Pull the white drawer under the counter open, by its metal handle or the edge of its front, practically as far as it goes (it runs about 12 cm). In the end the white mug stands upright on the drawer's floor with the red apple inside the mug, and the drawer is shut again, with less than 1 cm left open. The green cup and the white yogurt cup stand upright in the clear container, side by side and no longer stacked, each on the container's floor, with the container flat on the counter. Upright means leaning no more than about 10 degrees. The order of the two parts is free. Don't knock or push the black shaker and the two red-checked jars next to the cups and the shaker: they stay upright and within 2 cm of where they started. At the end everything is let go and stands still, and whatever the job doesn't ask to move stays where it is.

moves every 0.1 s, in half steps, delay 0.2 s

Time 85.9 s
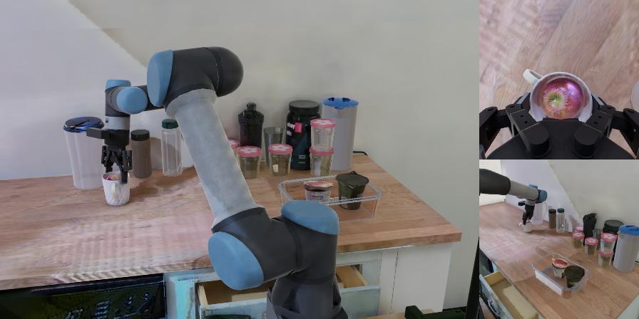C520 R408660630494597478433512573083

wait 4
R500488500
R500478500
R500470500
R498466501
R499472503
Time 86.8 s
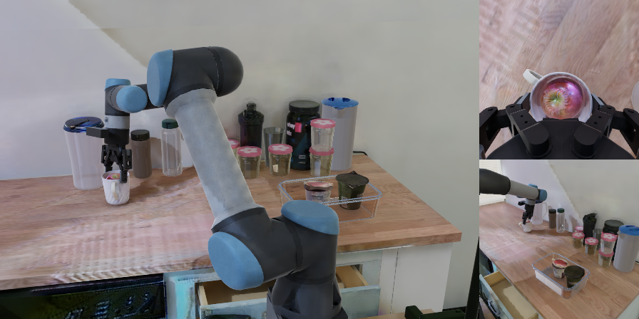C520 R408658629495597477433513573083

R498480504
R499486505
R499486505
R499488505
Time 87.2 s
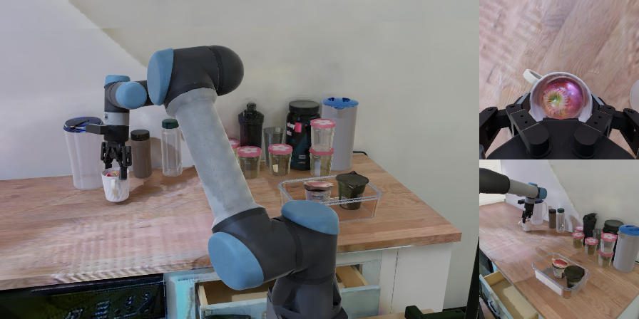C520 R408656629495597477433514573083

R499488505
R500490504
R499492503
R501496502
hold
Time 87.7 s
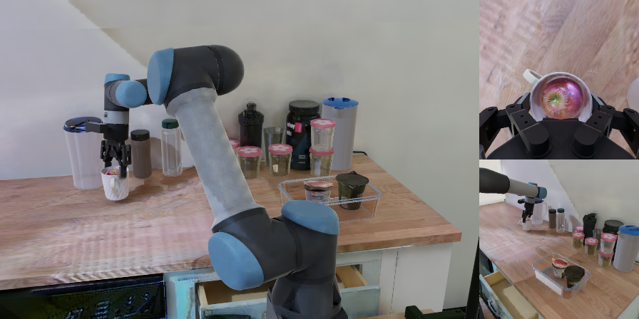C520 R408655629494597478433513573083

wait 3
R510498505
R543488521500506500490
R590476541498514501490
R644464558498524501490
R689454566497530502490
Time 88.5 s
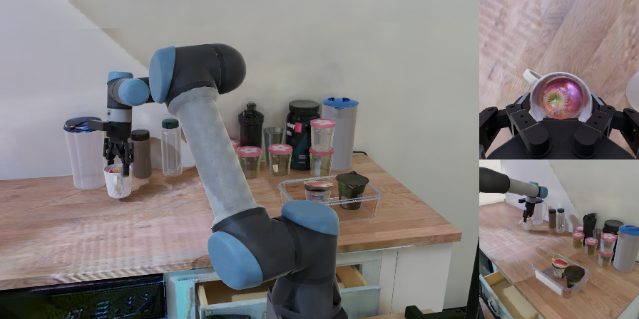C520 R412653632494597478434512574083

R729446563497536502490
R761442553495542503490
R785442532495546503490
R799442505495550503490
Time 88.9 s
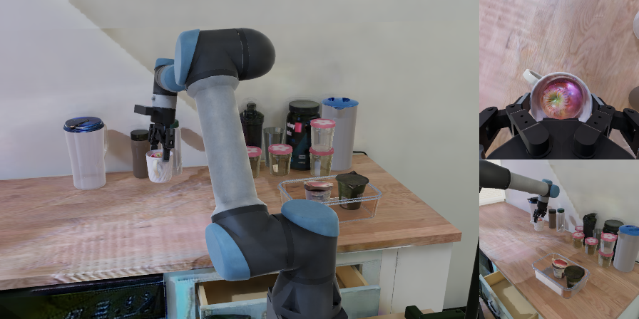C520 R452643644487597478452513587083

R802446470495552503490
R795450439496554505490
R777458410497554507490
R754466387497554507490
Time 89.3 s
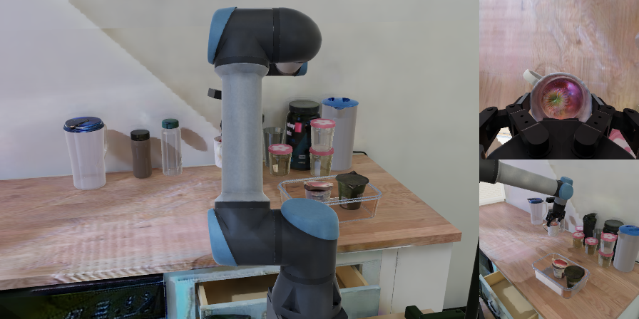C520 R506633642478596481482515597083

R725476370497552507490
R693486359497552507490
R657494357499548505490
R625500362499546505490
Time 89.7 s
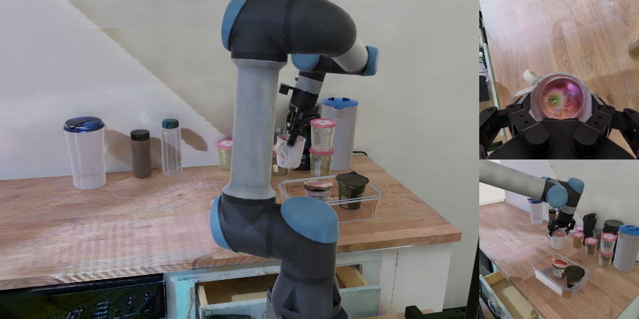C520 R549628620469595489514516598083

R596504372499540505490
R571508390499536505490
R549510410500528504490
R532512432500522504490
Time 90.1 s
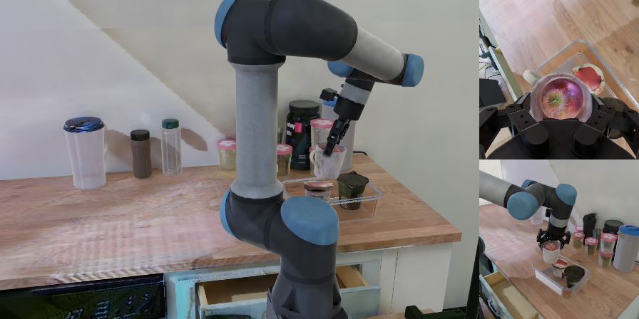C520 R567627599465594497536517592083

R516510457499512503490
R505506481
R500504496
R499504498
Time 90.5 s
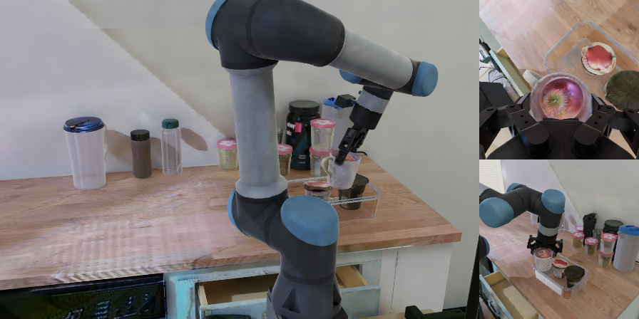C520 R573628588464593501547517587083

R499504498
R499504498
R499504498
R499504498
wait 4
R505508490501504502490
R517524462501514502490
R529548424502526503490
R532570390502538503490
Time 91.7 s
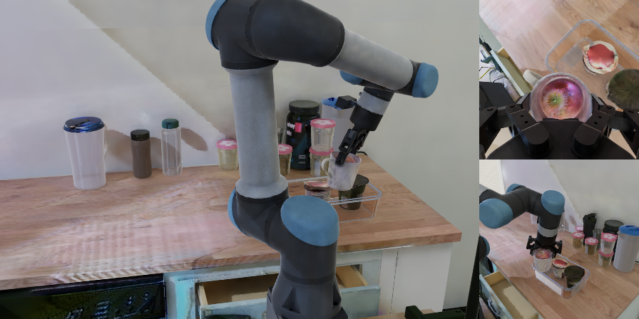C520 R574630586463593502549518585083

R526586372505546504490
R512594372504552502490
R495596384504552502490
R483588405504546502490
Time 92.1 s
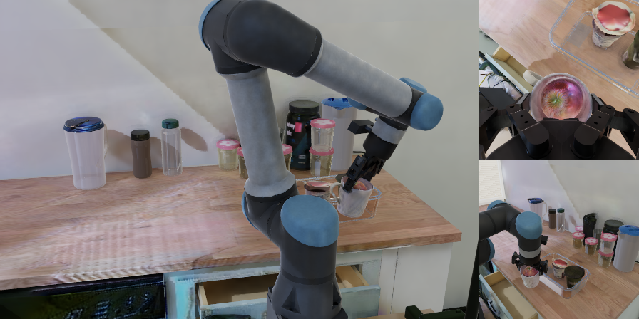C520 R578643567462592512566518573083

R480574432505536501490
R486546462504524500490
R495522484502512499490
R501502497
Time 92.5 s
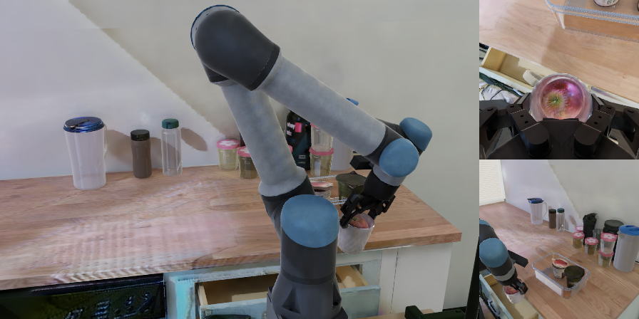C520 R575659550465591524584518551083

hold
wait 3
R498510501
R497520502503500501490
R494530501
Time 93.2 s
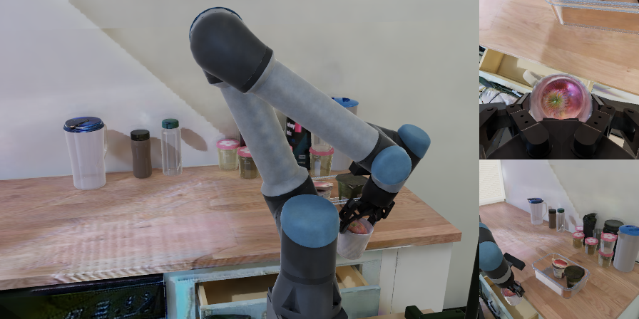C520 R574660550466591525585518550083

R494530501
R491534501
R489534502503500501490
R489534502
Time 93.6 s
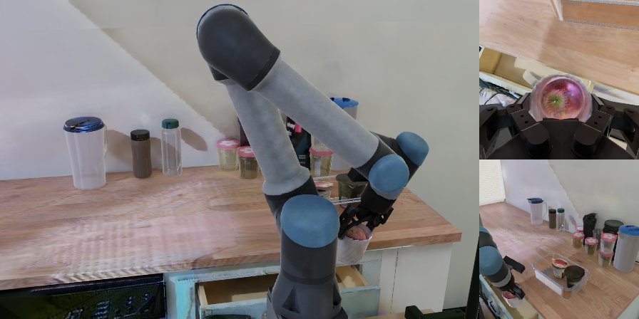C520 R574665550466590526585518550083

R489534502504500502490
R491534501
R491524501
R493520500
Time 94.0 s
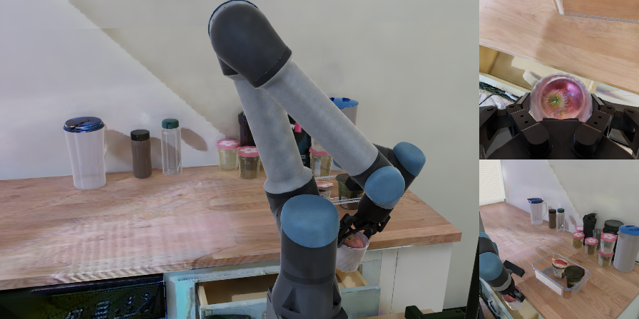C520 R572671550465590527585517551083

R491522501501500502490
R491530501
R489532502504500502490
R492530502
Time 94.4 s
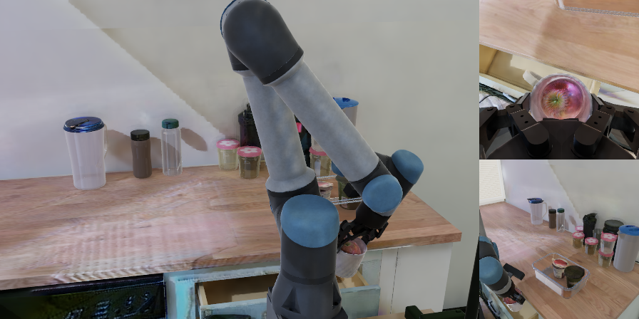C520 R571675551465589528584517551083

R492528502505500504490
R498526504505500504490
R498526504507500503490
R499526505507500503490
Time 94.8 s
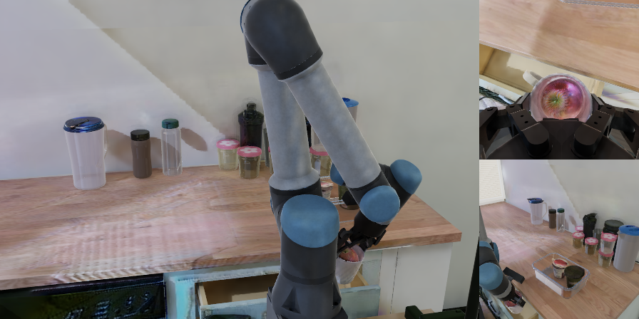C520 R570680551464588530584517551083

R500526507507500503490
R500526507508500505490
R500524507509502504490
R500524504509502504490
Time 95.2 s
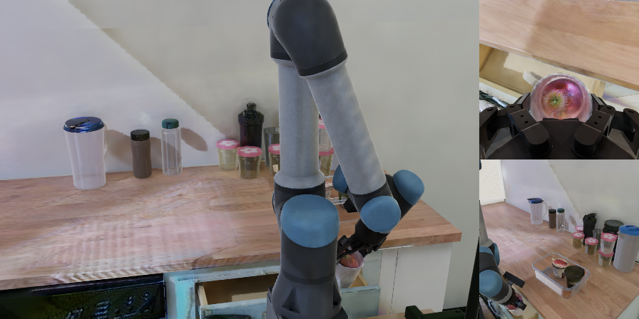C520 R571684552462586533584516552083

R501524506508500505490
R500524507
R498524508
R496522509493500497490
